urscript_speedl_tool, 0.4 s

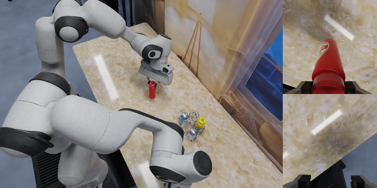R 100 847 177, -26 96 6, -24 0 -97, 52. L 60 905 708, -21 91 -36, 86 0 -51, 38. Camera 1082, -1 82 57, 100 1 0

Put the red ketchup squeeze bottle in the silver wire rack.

speedl(in_tool([0.000, 0.000, 0.000, 0.00, 0.00, 0.00]), a=5) # right
rq_move(85) # right
speedl(in_tool([-0.020, 0.129, -0.045, -0.04, -0.01, -0.10]), a=5) # left
rq_move(165) # left
